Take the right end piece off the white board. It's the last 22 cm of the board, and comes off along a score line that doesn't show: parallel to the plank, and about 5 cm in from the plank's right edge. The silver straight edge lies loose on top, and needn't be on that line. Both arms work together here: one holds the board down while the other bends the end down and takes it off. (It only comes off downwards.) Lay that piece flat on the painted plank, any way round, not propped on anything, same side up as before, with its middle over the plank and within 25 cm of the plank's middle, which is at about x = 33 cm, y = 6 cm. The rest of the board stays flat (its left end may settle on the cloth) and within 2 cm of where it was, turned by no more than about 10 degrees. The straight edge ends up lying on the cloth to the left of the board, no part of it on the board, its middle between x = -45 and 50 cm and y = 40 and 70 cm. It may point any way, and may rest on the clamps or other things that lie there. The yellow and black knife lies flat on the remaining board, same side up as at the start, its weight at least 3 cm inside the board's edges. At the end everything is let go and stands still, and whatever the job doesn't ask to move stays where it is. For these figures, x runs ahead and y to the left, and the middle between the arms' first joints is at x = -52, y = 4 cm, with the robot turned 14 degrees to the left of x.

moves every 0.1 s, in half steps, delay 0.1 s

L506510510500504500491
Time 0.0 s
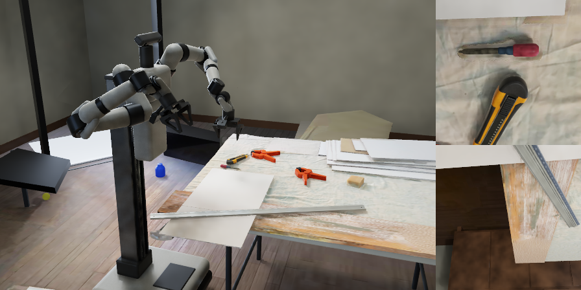C520 R470624632555581479537499593089e374619629 L512670736499600501406499533089e481582804

R499500496 L507520522500508500490
R499500496 L520540548500518500484
L525558569502524500491
R499500496 L534576592502530500487e476486513
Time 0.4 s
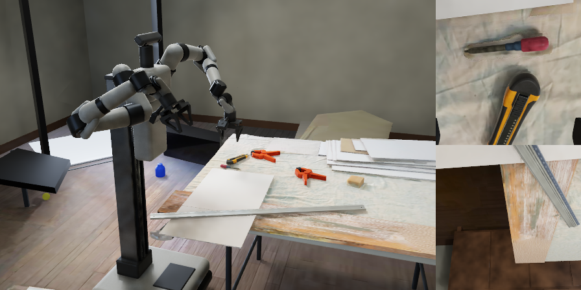C520 R470624632555581479537499593089e374619629 L515674740500600500410500543072e479581806

R499500496 L539582597500536500492e484496509
L540572591500532498495
L543558573499530496500
L519548550498520501500
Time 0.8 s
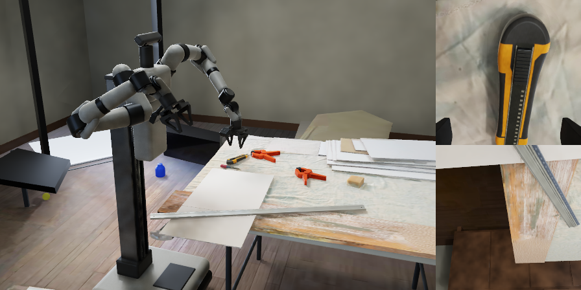C520 R470624632555581479537499593089e374619629 L523689757500600501423500564061e476581808

L509538539500512502500
L505516513498506500500
L502506500
L499502498
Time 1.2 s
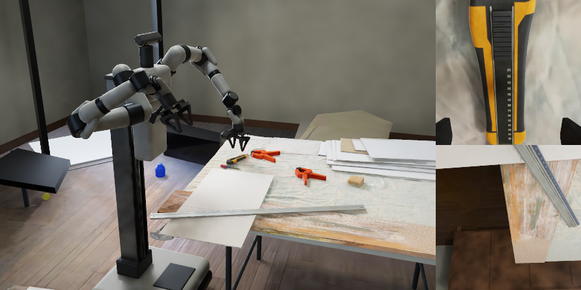C520 R470624632555581479537499593089e374619629 L525694764500600501428499569061e476583808

L499502496
L499502498
hold
hold
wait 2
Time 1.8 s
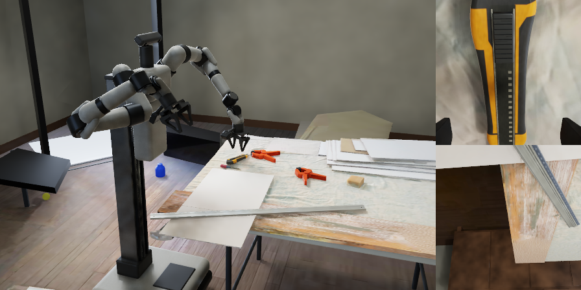C520 R470624632555581479537499593089e374619629 L525695764500600500428500569061e477583808

hold
L500510498
L501520496
L499540498
L500552498502498499500
L500554500
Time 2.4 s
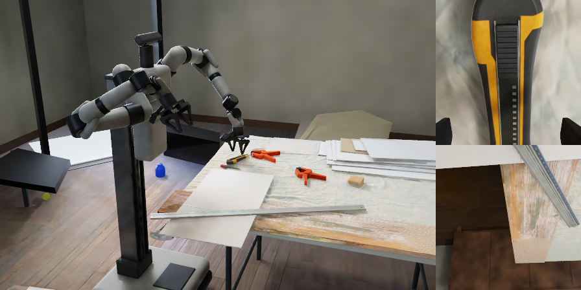C520 R470624632555581479537499593089e374619629 L525699763500600499428500570061e478586807

L500548500
L503534503
L503522503
L505510503502498499460
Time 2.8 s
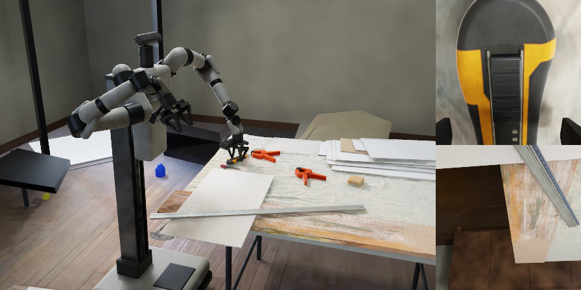C520 R470624632555581479537499593089e374619629 L524708762499600500428500570061e481592806

L507504506502498499460
L507502506502498499460
L504502507502498499465
L503502505502498500466
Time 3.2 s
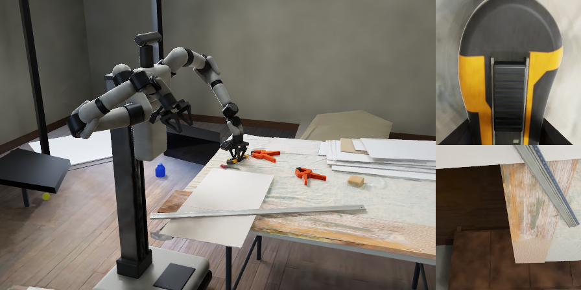C520 R470624632555581479537499593089e374619629 L524708762499600499428500569035e481593806

L503502507502498500466
L503502505
L503500505
L501502504
L501502504
L503500505
L503500505
L503500505
L501502504
L501500504
R504506499508504500500 L501492504
R508510500516508500500 L501484504
R519518498535516498500 L499468498
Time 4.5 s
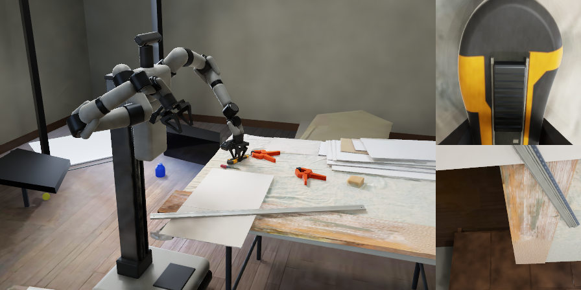C520 R471625632554582481539496592089e374619629 L525708762500600500428500569035e481592806

R527526498548522497500 L496452491
R536538494563532496500 L496446464498506500490
R543542493573538496500e503532505 L491450449498508500490
R545546490577542497494e505536503 L484464418498512500490
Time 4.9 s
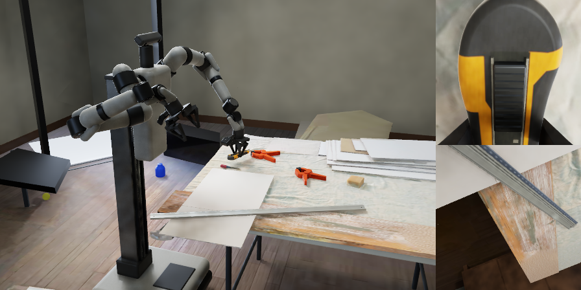C520 R477631632553585502553465577089e374621629 L525701760500600501428500570035e480589806

R551534491575542495494 L483474397500516500490
R555534492575544497495 L478488374498520501490
R553544492578544501500 L476492365498520500490
R553548494577544505500e515522495 L474496363498520500490
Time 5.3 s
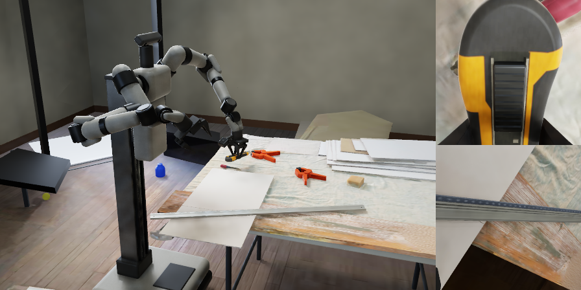C520 R487640630559576529570435529083e375626629 L523697741500600501434499575035e485592801

R555550492576544509500e520524494 L473496360498522501490
R562540490572548510495 L477494361498522501490
R565536484569548512495 L479496368498520500490
R563548484563546519500 L478500374498520500490
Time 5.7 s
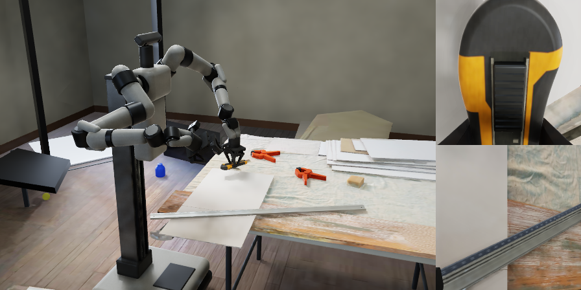C520 R498651629565560546576442470078e378628627 L518698716500600501444499583035e493602790

R563550484558546524500 L477502378500520500490
R563544484549544528500 L480510399500516500490
R562542481542544532500 L484514416498512500490
R562538479529542535495 L487524448498508500490
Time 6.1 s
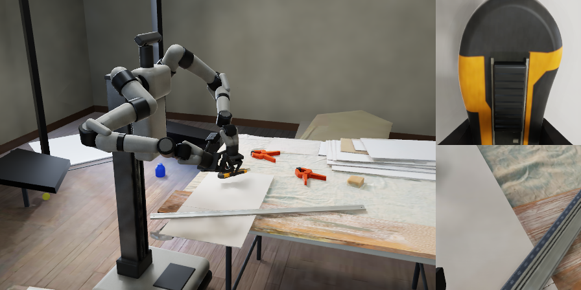C520 R509664628569553549567478429077e388624620 L515699694501600500454500589035e498610775

R563532477520542537495 L493528470
R570522473506544536494e586522499 L493524484
R580520475500546535500 L496520493
R580534483490542535500 L496510493
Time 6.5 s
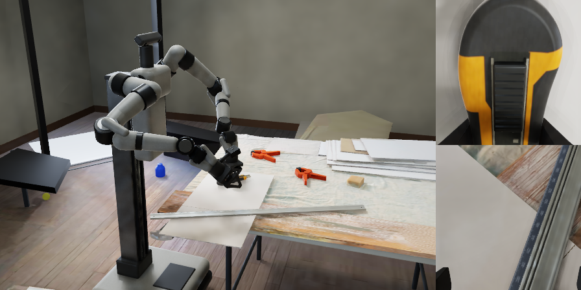C520 R518676624563569535543507410070e404621616 L515705690501600502454499589035e498615770

R577544487484540535500 L497506495
R568546491482532527500 L497504495498504500524
R561550495483526521500 L497504495498504500524
R535552498487516513500 L497504495500504500522
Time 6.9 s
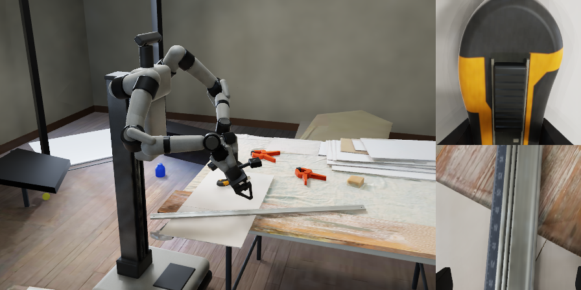C520 R530687620551585512517504402069e424630622 L515706690501600501454499589044e498616769

R520548503492508508500 L495500497
R510532502 L495488497
R504524493 L497476497
R507508497 L499458498501502496500
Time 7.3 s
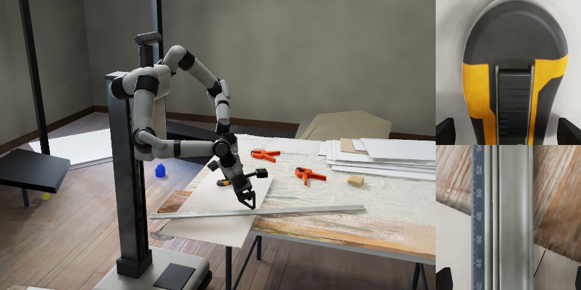C520 R533697620545589506511501401069e432633627 L514705689501600501455500589057e498615769

R503504497 L505444505506498491500
L511430513513494478508
L515422516519492470508
L523420518524492456507
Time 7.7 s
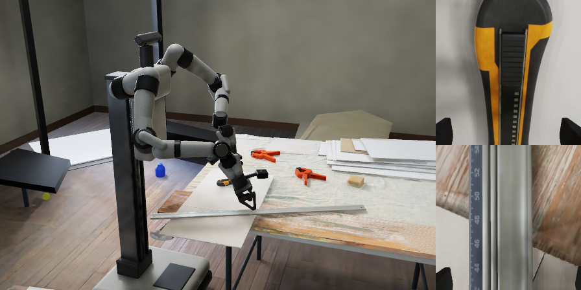C520 R533697620546589506511501401069e432633627 L515695690511599507453499588062e500609768

L529420515528490449500
L521432509527490453500
L519440504522492458500e502426412
L519458504515494471500e496434427
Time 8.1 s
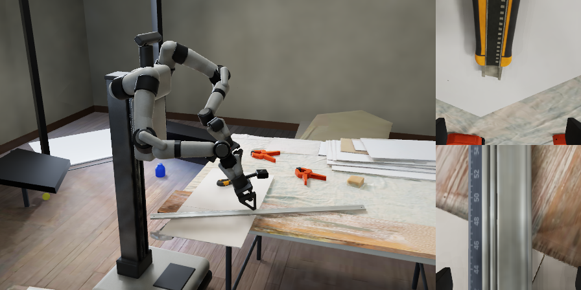C520 R533697620546589505511500401069e433633627 L520682695540588526446499584066e502598758

L514466503511496480500
L511478496505498489500
L503494505505498497500
hold
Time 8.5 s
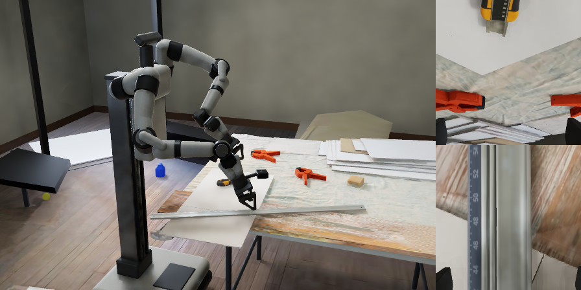C520 R533697620546589505511500401069e433633627 L522676695550581532445501583066e501590749

L499500504
L499500506
L499500504
hold
hold
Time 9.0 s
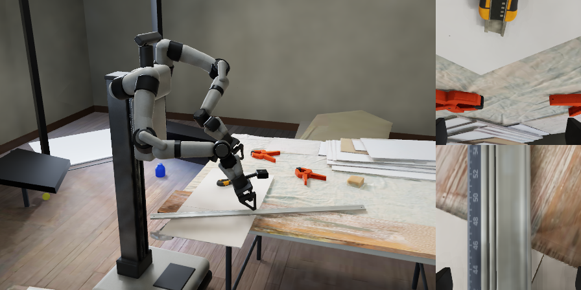C520 R533697620546589505511500401069e433633627 L522677695549581533444500583066e501590748

hold
R501504504
R501508506
R500512508500498498500
R499508506
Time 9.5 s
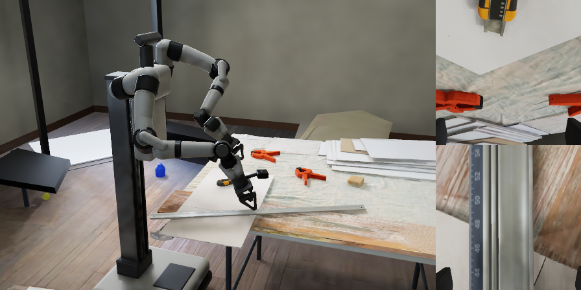C520 R534698620547588505511499401069e433634628 L522677695549581533444500583066e501590748

R495512503
R495514503
R495516503
R497512505
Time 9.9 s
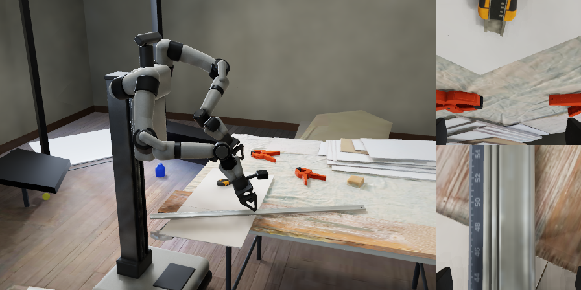C520 R534699621547588505512499401069e433634628 L522677695549581533444500583066e501590748

R497512505
R498514501
R497514503
R495516505
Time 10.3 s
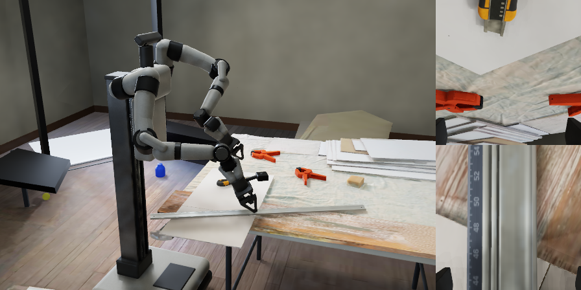C520 R534701621547588504512499401069e433635628 L522677695549581533444500583066e501590748

R497514505
R497516503
R497516503
R497514505
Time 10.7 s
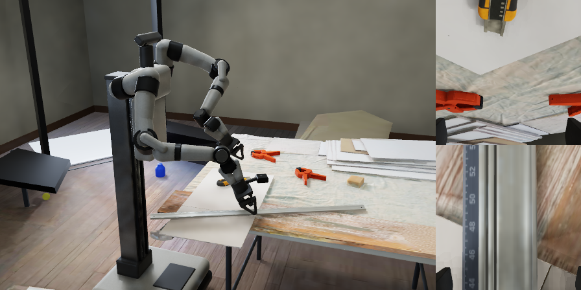C520 R534703620547588504511498401069e433635629 L522677695549581533444500583066e501590748

R497514505
R497516505
R497516505
R496514507
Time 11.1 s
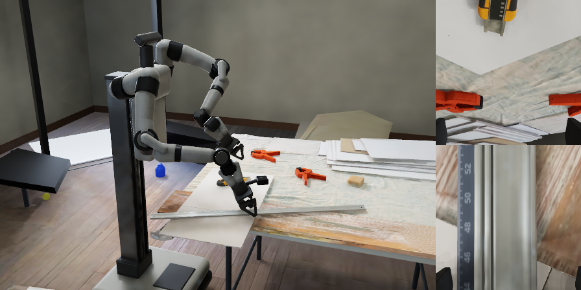C520 R534705620547588503511498401069e433636630 L522677695549581533444500583066e501590748

R496514507
R496512507504498501460
R500500500500500500460
R500500500500500500460
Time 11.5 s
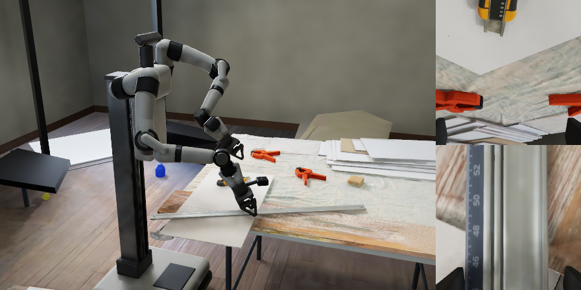C520 R535706621548588505512499401051e434636630 L522677695549581533444500583066e501590748

R499504498498500500460
R499502498500500500460
R497496495500500500460
R497492497
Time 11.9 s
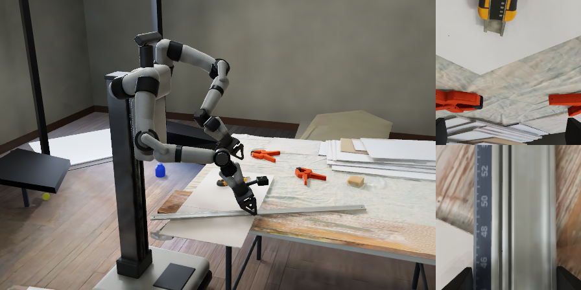C520 R535706622548587506513500401046e433636630 L522677695549581533444500583066e501590748

R495482505500506500490
R490474508500510502490
R484472525502522500490
R478474534500534498490
R473488553503540497490
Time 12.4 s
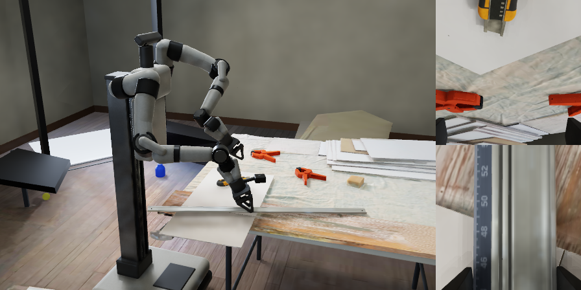C520 R531702622547588497500497400046e431641633 L522677695549581533444500583066e501590748

R471502573507538497490
R478512559506530499490e491580609
R487512538505520497490e497558594
R499508520503510497490
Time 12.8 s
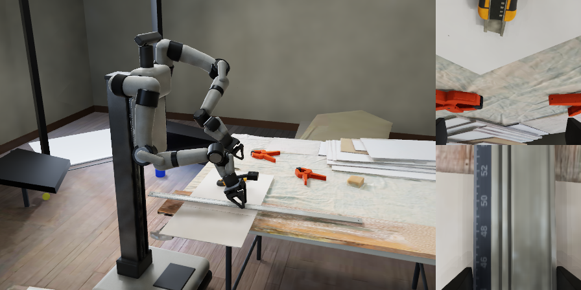C520 R526704632545588486476497403046e428656648 L522677695549581533444500583066e501590748

R502510511
R503506503
R502504500
R502504499500500498519e502508519
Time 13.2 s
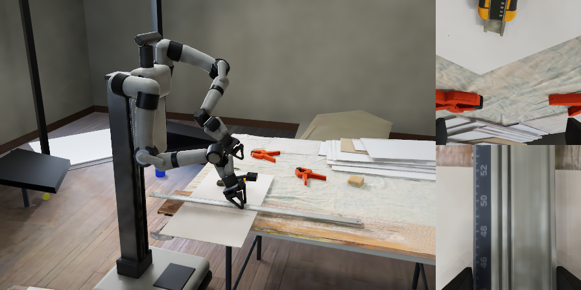C520 R525706634546588486473498404046e428659654 L522677695549581533444500583066e501590748

R500502500502498499519e502508519
R497502503504500501518
R494504507
R495504505
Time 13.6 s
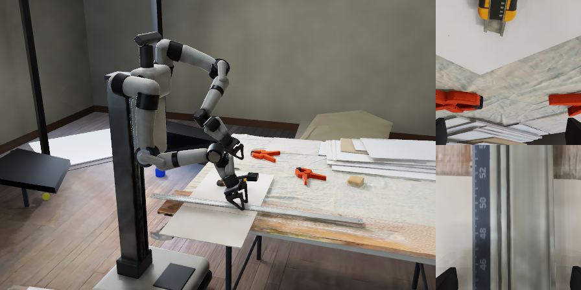C520 R527706633547587485474498404063e428660656 L522677695549581533444500583066e501590748

R497502503
R497502503
R496502501
hold
hold
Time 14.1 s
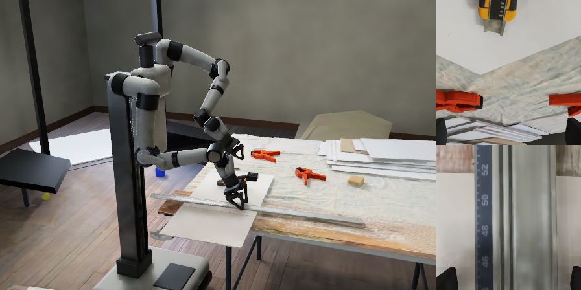C520 R526706633546588486474498404063e429660657 L522677695549581533444500583066e501590748

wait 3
R500492502
R500482502
R497462495500500498500
R495444487501502494500 Le495480485
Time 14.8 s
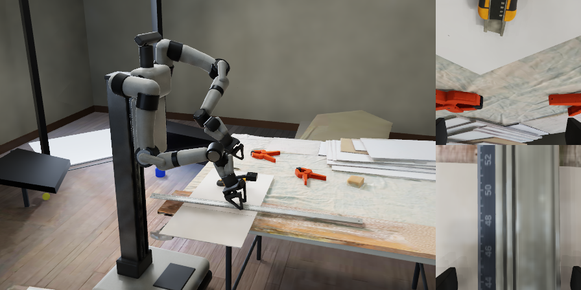C520 R525705634545588487474499403063e428660657 L522677695549581533444500583066e501589748

R479434477507504489500e487510511 Le494476480
R460436468511506488500e475512511 L503498497
R434446456518510486495 L504500484498506500500
R421454451525512481495 L503504476499510504500
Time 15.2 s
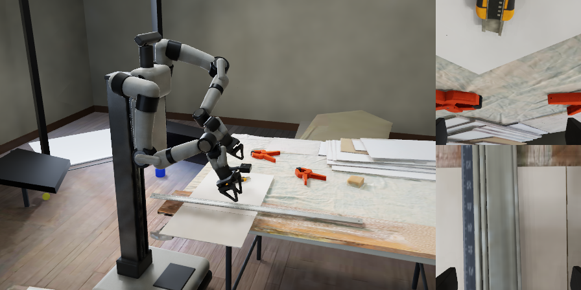C520 R519693629550586492471508405063e424662659 L522676695549580534444499583066e500587746

R407464442528514476494 L504508446498522508500
R404468445531516470500 L503512423497532512500e496494472
R407468448538520460500 L503516396496542516500e496500464
R413468449542524452500 L503516380498548518500
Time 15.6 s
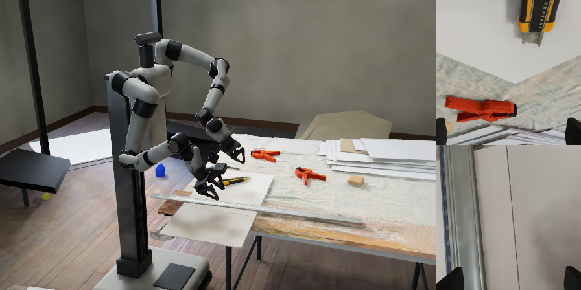C520 R500685618566575504464536414056e410664661 L524678684550583525459497591066e500588744

R419466449546530441500e445508553 L509510364494550517500
R423466451548534433500e460506558 L500518367495552521500
R414478445548538433494 L496522368495552521500
R414482447549538431494 L494520365493550521500
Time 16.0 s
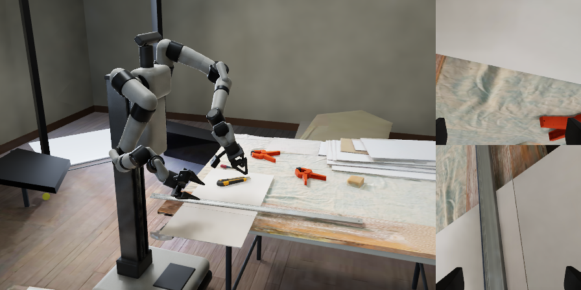C520 R483677607591540507472574439055e400666671 L528680660547588508493495600066e499591735

R412496453543538440495 L489528380493544521500
R409510458538536451500 L485534394494536519500
R406534472535534465500 L483548422494526517500
R402554479532530477500e477496528 L479556440493518515500
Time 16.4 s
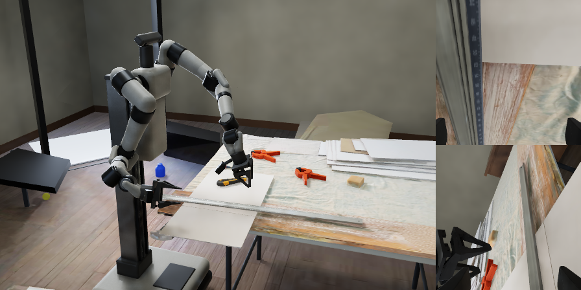C520 R464678599599504489493595469049e400667681 L532685641540592496520495598066e494598722

R406566489530528484500e470496524 L475554457493510511500
R402576488528528492500 L476548470494504509500
R419566487523524497500 L474532471491504510500
R433554489519520498500 L477520476491504510500
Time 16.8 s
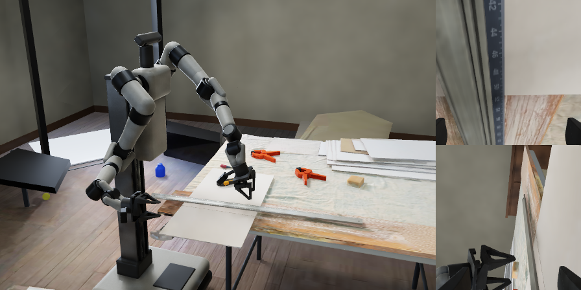C520 R445691598596498471500600492049e396666686 L533696637538593495525495597066e488604713

R457532490511514498500 L481506477492502508500
R471520491506510499500 L481498477492502506500
R487506493502506499500 L479492477492502506500e501500502
R496500493e489498502 L480492479492502506500e503500503
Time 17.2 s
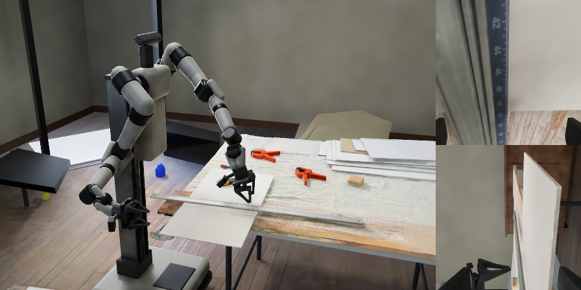C520 R437698597593501463499600500049e395666686 L533698636537593495525496597066e486606711

R501498494e490498500 L480494479492502506500
R501504494 L487496487494500507500
R500500490 L491496488495500505500
R502500490 L490496490
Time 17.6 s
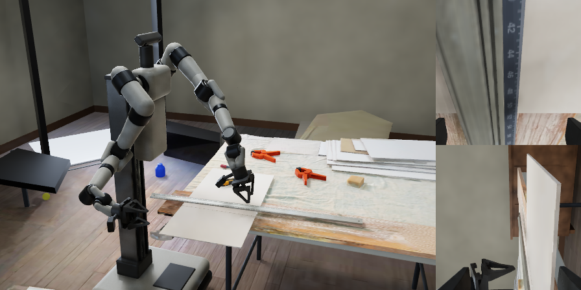C520 R436698598593499462502600501049e394665687 L531698635535593493525498597066e487606711

R502500492 L492496492
R501500496 L497496495
L499496496
hold
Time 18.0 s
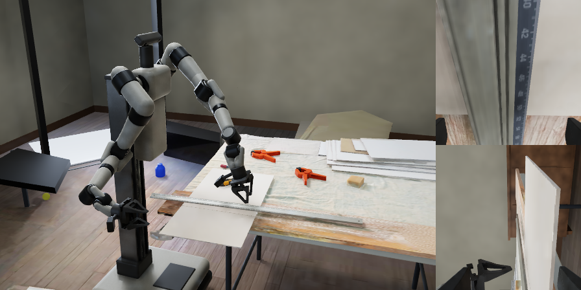C520 R436698597592499462501600500049e394665687 L530698634534594492526499597066e486606711

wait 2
L499502496
L497506493
L497510495500502500500
L493512494
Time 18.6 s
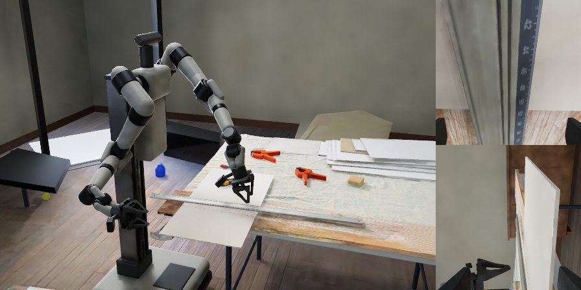C520 R436698597592500462501600500049e394665687 L531698633534593491526500596066e486605710

L497514497
L496514499e499514498
L492516498e501518502
L492512498
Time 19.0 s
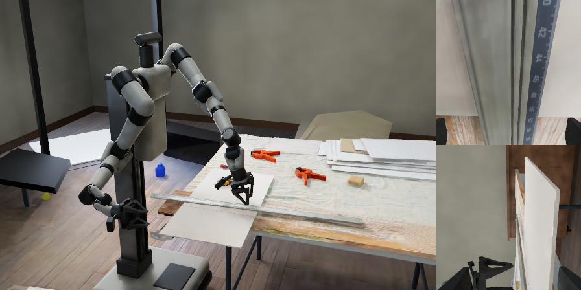C520 R436698597592500462501600500049e394665687 L530699631534593489527501596066e484607708

L499516506
L500500500500500500500
L500500500
hold
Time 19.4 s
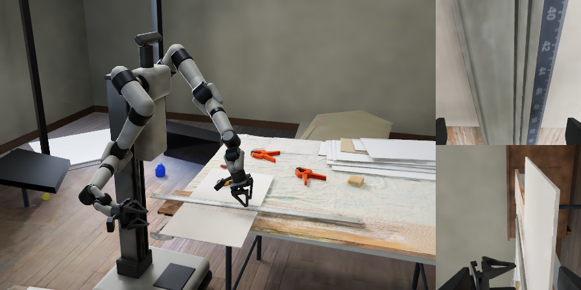C520 R436698597592500462501600500049e394665687 L529701631533594489528501596066e484608708

L508500502
L503500503502498499460
L503502503502498499460
L503504505502498499460
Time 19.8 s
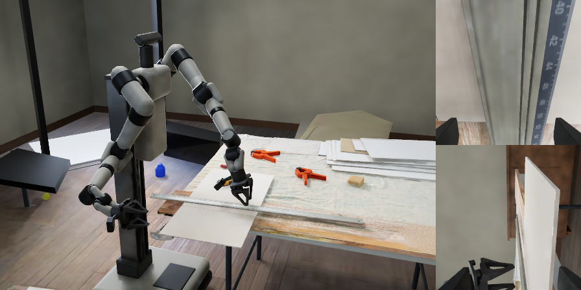C520 R436698597592500462501600500049e394665687 L530700631534593489528502596043e484608707

L501504504502500500467
L501504506502498500483
L499504504
hold
